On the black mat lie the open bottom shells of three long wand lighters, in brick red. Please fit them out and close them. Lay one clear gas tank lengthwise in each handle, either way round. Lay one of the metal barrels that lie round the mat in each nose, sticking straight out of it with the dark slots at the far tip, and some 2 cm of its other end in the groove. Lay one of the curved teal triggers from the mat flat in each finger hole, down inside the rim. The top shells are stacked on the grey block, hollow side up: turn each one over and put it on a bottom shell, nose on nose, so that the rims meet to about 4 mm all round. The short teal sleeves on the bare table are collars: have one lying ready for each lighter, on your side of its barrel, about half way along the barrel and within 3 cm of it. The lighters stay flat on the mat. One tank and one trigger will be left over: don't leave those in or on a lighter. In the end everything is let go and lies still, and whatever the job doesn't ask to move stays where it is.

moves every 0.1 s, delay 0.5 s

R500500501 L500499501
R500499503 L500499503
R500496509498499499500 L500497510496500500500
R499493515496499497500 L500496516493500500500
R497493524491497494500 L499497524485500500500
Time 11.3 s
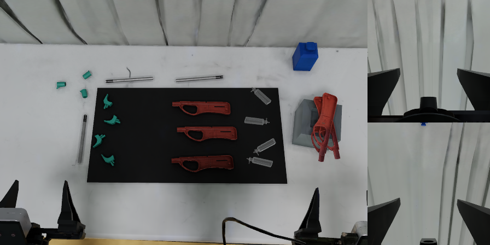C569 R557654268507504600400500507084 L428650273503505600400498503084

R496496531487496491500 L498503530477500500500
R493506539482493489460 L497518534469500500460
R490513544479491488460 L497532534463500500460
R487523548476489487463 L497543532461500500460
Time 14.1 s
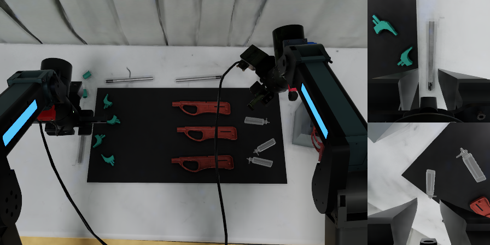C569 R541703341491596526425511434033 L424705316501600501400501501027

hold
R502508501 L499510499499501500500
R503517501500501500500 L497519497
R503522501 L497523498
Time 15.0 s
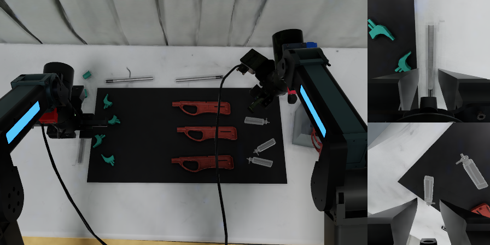C569 R542708341490596525425509434033 L424710315501600499400501502027

hold
hold
R500501500500500500473 L500500500500501500473
R500501500500500500473 L500500500499501500473
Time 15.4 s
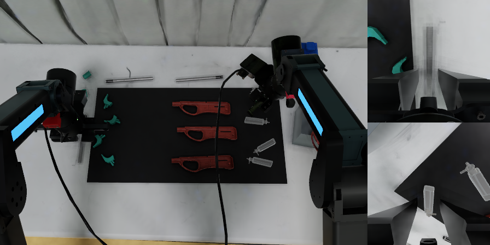C569 R542712341490596525425509434033 L423715315501600500400501502027

R500501500500500500486 L500500500499500500487
R500501500500500500494 L500500499500500500493
R500501500500500500494 L500500499500500500493
R500501500500500500494 L500500499500500500493
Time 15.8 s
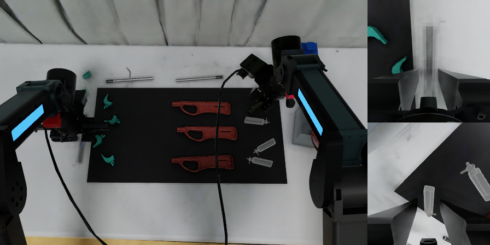C569 R542712341490596525425510434026 L423715315501600500400501502020

R500499500 L500499499
R500497499 L500497500
R492487497500496500490 L501489500
R485477495499492500490 L503481502
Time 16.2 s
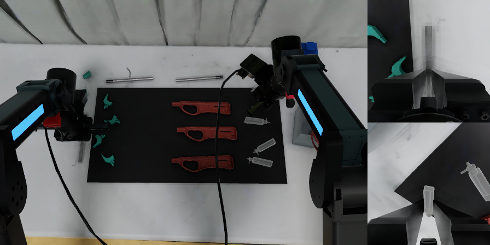C569 R542712341490596526425510434013 L423715316501600500400501503007

R459474490500473500490 L516475510502486500493
R435477486501456500490 L529475515504473500493
R427489483500451500490 L537482517504463499493
R433499483500454500490 L539488518505459498493
R460510486499469499490 L539494519505457497493
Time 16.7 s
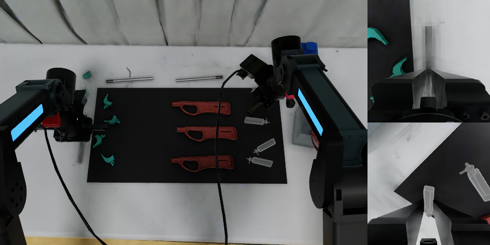C569 R541710340490597524427509432013 L424712315501600499400501503007

R481511492499483499490 L538498518504456497493
R495505498500493499490 L539500520504456496493
R498500499 L539501520504456495493
R498497499 L539503520504456494493
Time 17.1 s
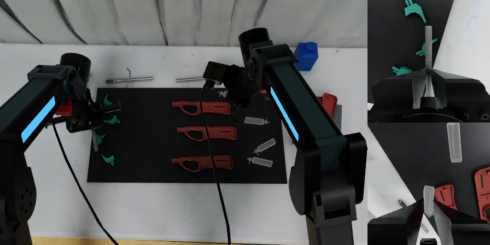C569 R516705337477596516475510404013 L436704322501600505406503466007

R498498499 L539505520504456494493
R499499498 L536509520503459494493
R499499498 L532511518502462494493
R499499498 L519512512501474496493
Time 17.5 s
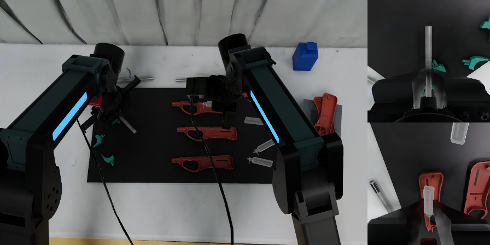C569 R511708336476596512489510401013 L449704328502599510431509428007

L510512507501484498493
L502508504500492500493
L499503503501496501493
L498500501
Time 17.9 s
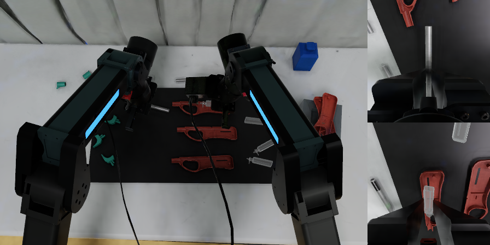C569 R511708336476596513489510401013 L464707335504599517476517404007

hold
L499498502
L499498502
L499498501
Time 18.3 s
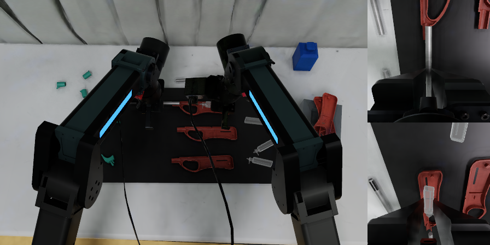C569 R511708335476596512490510401013 L469710337504598517496518402007

hold
hold
hold
hold
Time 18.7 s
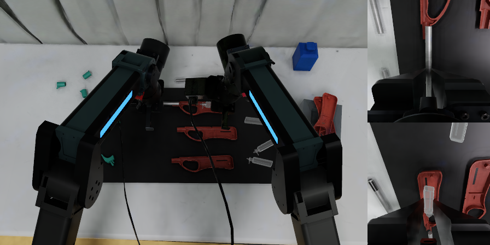C569 R511708335476596512490510401013 L468711337503598518496518402007

hold
R500505501 L501503501
R500510501 L502506502
R500511501 L502508502
R500512501 L501511501
R500509500 L500508500
R500507500 L500506500
R500505501 L500504500
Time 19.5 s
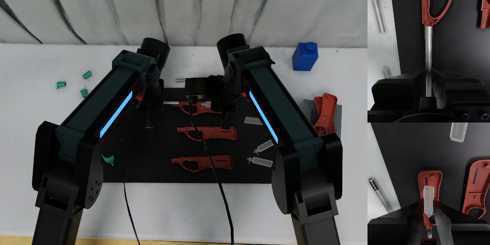C569 R511708335476596512490510401013 L468710337503598519496519402007

R500504501 L500504500
R501504500 L500504499
R501505500 L500503499
R500504500 L500502499
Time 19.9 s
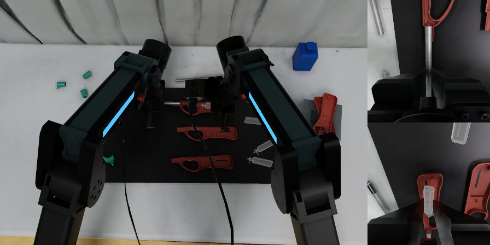C569 R511710336476596512490510401013 L469713338503598519496519402007

R500502500
hold
hold
R500500500500499500514 L500501500500501500514
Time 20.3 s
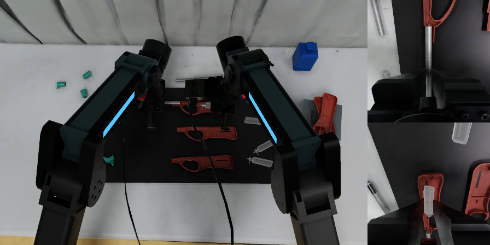C569 R511710336476596512490510401013 L469713338503598519496519402007

R500500500500499500507 L500500500500501500509
L500500500500500499506
hold
hold
hold
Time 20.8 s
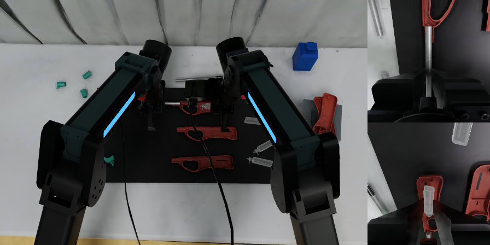C569 R511711336476596512490510401014 L469713338503598518496518402008

hold
L500498500
L500496500
R501498500 L499488499
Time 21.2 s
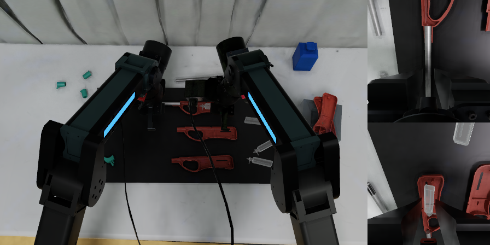C569 R511711336476596512490510401020 L469714338503598518496518402017

R501497500 L497482498
R498489499 L477476500501499501500
R496482499 L458474503502497501500
R475474496500502505500 L437480509503495502512
